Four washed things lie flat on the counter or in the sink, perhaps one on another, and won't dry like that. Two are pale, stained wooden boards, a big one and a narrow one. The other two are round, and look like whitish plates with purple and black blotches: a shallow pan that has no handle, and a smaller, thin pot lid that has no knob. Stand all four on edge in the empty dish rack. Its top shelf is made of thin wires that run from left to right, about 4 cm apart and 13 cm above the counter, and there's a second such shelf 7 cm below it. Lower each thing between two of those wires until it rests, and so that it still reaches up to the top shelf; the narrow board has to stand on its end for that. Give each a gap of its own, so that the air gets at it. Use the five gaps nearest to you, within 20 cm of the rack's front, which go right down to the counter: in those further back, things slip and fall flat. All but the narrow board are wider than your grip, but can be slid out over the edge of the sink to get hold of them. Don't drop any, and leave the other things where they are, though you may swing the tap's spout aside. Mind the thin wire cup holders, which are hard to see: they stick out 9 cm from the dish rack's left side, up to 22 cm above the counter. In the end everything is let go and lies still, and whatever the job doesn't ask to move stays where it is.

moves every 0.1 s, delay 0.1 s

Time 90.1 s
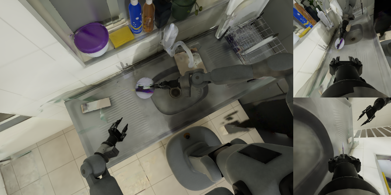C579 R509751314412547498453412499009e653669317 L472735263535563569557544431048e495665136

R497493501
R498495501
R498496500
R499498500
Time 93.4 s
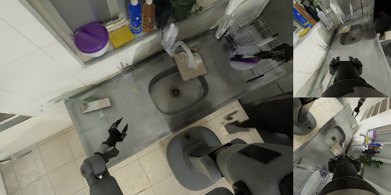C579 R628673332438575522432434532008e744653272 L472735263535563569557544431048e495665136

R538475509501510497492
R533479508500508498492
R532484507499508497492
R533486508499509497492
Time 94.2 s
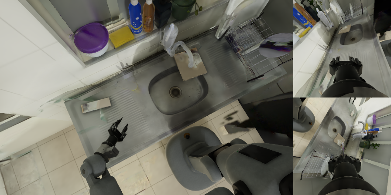C579 R653660338449578536437437545008e747654264 L472735263535563569557544431048e495665136

R542501511492511490492e505443473
R545506514492512488492e502440474
R545510515491512487492e498441479
R539518514490511489492e494450486
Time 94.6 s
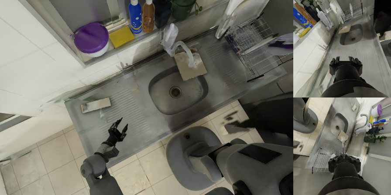C579 R666661341460584535438447557008e749642257 L472735263535563569557544431048e495665136

R532523512491510492492
R526528510491508493492
R524529509490507494492e490469500
R520531508490507494492e487463500
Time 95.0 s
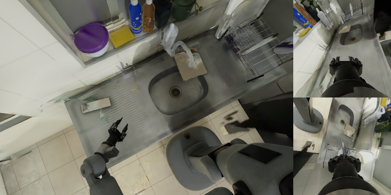C579 R677670346473592528440461570008e747629255 L472735263535563569557544431048e495665136

R523532508490507493492
R519534507490506494492
R518533508490507495492e482472512
R518533507490507495492e478466513
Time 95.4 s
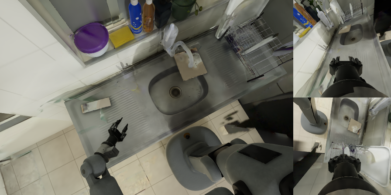C579 R684682349482597518444475579008e742619258 L472735263535563569557544431048e495665136

R522533507490507493492
R514521504494504496492
R510517503495503497492e482480511
R510518505495504496492e477475513
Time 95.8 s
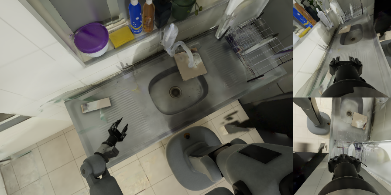C579 R690692352489599509449486585008e736611264 L472735263535563569557544431048e495665136

R516521503493504494492
R509514501496503497492
R507510502497502499492e486488508
R506509502497502499492e482485509
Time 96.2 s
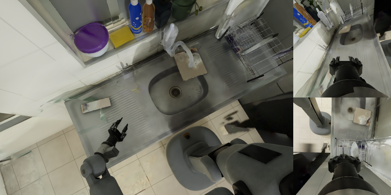C579 R693698353493600504452494587008e729605268 L472735263535563569557544431048e495665136

R511511501496503497492
R507509501497502498492
R505508501497501498492
R504506501498501498492e486491508
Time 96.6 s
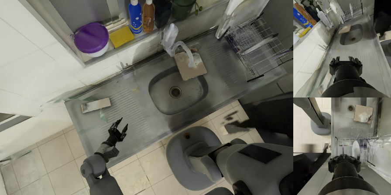C579 R695702354496600500454498589008e724602272 L472735263535563569557544431048e495665136

R505507501498502498492e484489507
R507507500498502498492
R505505499
R503502499
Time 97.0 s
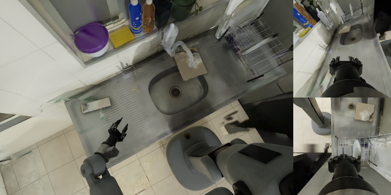C579 R696704355497600498455500589008e721599274 L472735263535563569557544431048e495665136

R502501499
R502501499
R502501499
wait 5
R500514500
R500527500
R500535498
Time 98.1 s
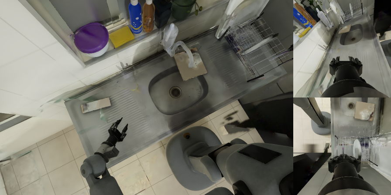C579 R697707355497600498455500589008e721600275 L472735263535563569557544431048e495665136

R500535497
R500534498
R500534498
R500534498
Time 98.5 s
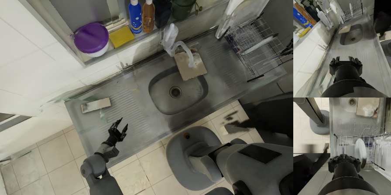C579 R697721355497600498456501590008e721605279 L472735263535563569557544431048e495665136

R499532499
R499521499
R499517499
R498517501
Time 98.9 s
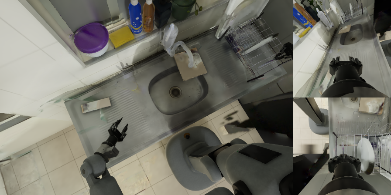C579 R697731354497600497456501590008e722609283 L472735263535563569557544431048e495665136

R499518500
R499514500
R500511501
R500509501
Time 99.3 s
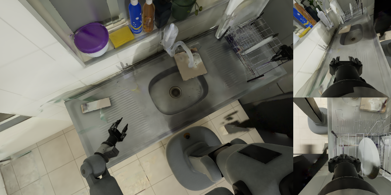C579 R697738354497600497455501589008e721611286 L472735263535563569557544431048e495665136

R500508501499500500493
R499507502
R499507502
R499507501
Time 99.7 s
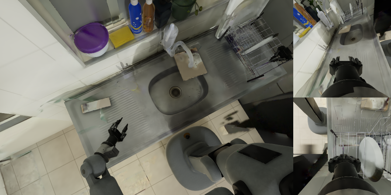C579 R697741354498600496455502590008e721613287 L472735263535563569557544431049e495665136

R499505501
R499502501
hold
hold
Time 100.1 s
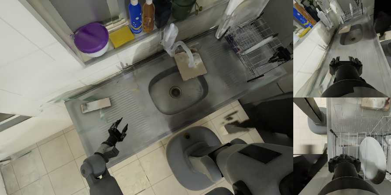C579 R697743354497600496455502590008e721614288 L472735263535563569557544431048e494665137

hold
R499500502501500500514 L494504504496500504509
R499500502501500500511 L487507508492500508509
R499499502500500500509 L485507510491501509514
R498498502 L486508509491501509510
R496484501 L487509506492500508514
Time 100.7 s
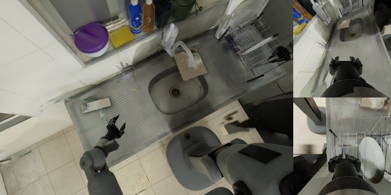C579 R697743355497600497455502590018e721613288 L467737266529572563552543426061e491658143

R493470498501500501500 L489507506493500507510
R492463499 L490507505493500506506
R485469494503500502500 L490506505494501506510
R477473492504500503500 L490506505494500506509
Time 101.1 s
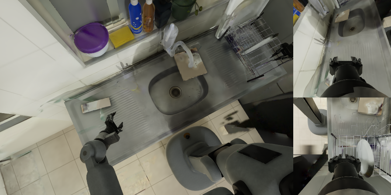C579 R695733355496600497455501590018e721610284 L463739269522580556548541423072e487650149

R473475488504500503500 L489507504494500506507
R482483492503500502500 L494504503496501504500
R482484492502499502500 L493505503496500504506
R479480490503500503500 L490507504494500505506
